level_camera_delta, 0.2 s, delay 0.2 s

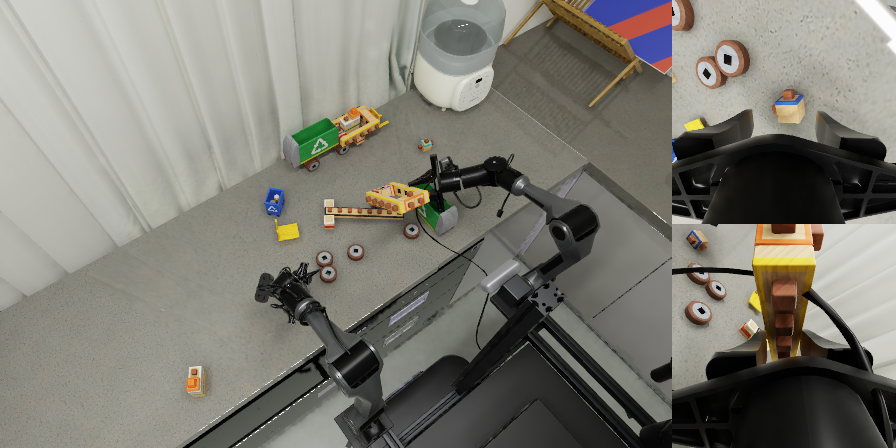R 219 1076 772, -97 26 -1, -22 -79 58, 31. L -94 1213 516, 8 93 37, -22 37 -90, 62. Camera 1302, 0 85 52, 100 0 0

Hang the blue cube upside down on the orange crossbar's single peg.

R500500500500500500469 L495494502500538524501
